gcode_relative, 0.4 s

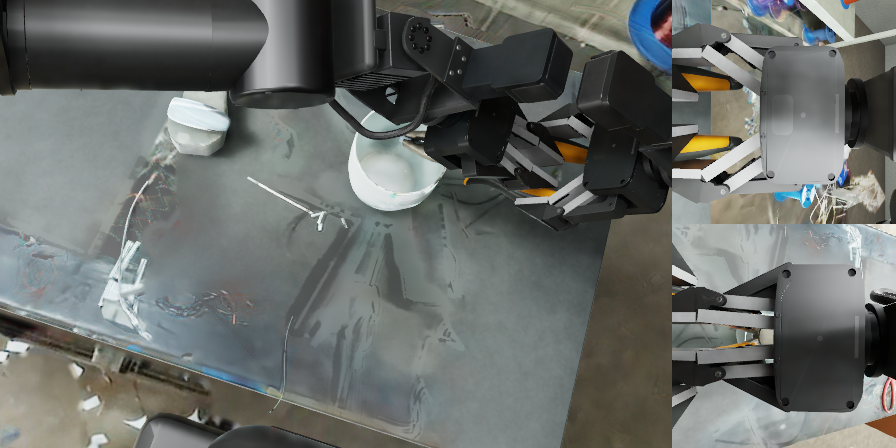R 458 -107 163, 0 58 -82, 100 2 1, 73. L 458 -109 167, 1 -83 -55, -100 -2 0, 18. Camera 148 50 860, 27 1 -96, 31 -95 8

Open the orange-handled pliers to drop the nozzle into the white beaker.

T1 G91 G1 X-0.4 Y3.3 Z-4.0 A-0.3 B0.0 C0.1 S85.2
T2 G91 G1 X-1.2 Y-1.6 Z0.9 A-0.2 B0.1 C-0.2 S55.3
